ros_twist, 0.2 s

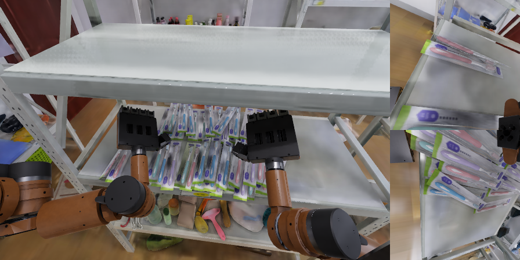R 536 -275 144, 41 -30 -86, -58 64 -50, 47, tips -96 -74 149, -100 -121 152, -76 -139 151, -37 -90 44, -18 -109 36. L 660 154 92, 40 28 -87, 65 59 48, 51, tips -97 74 149, -105 127 149, -80 144 148, -36 90 43, -18 109 35. Base. Head -6 42. Camera 94 -6 605, 74 -7 -67, -10 -99 -1

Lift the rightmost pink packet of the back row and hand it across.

right_twist: {linear: {x: 0.060, y: -0.134, z: -0.046}, angular: {x: 0.24, y: 0.12, z: -0.45}}
right_gripper: {position: 0.046}
right_thumb: {thumb_x: 0.000, thumb_y: 0.000, thumb_z: 0.000}
right_index: {index_x: 0.000, index_y: 0.000, index_z: 0.000}
right_middle: {middle_x: 0.000, middle_y: 0.000, middle_z: 0.000}
right_ring: {ring_x: 0.000, ring_y: 0.000, ring_z: 0.000}
right_little: {little_x: 0.000, little_y: 0.000, little_z: 0.000}
left_twist: {linear: {x: 0.000, y: 0.000, z: 0.000}, angular: {x: 0.00, y: 0.00, z: 0.00}}
left_gripper: {position: 0.051}
left_thumb: {thumb_x: 0.000, thumb_y: 0.000, thumb_z: 0.000}
left_index: {index_x: 0.000, index_y: 0.000, index_z: 0.000}
left_middle: {middle_x: 0.000, middle_y: 0.000, middle_z: 0.000}
left_ring: {ring_x: 0.000, ring_y: 0.000, ring_z: 0.000}
left_little: {little_x: 0.000, little_y: 0.000, little_z: 0.000}
cmd_vel: {linear: {x: 0.000, y: 0.000}, angular: {z: 0.00}}
head: {pan: 0.00, tilt: 0.00}
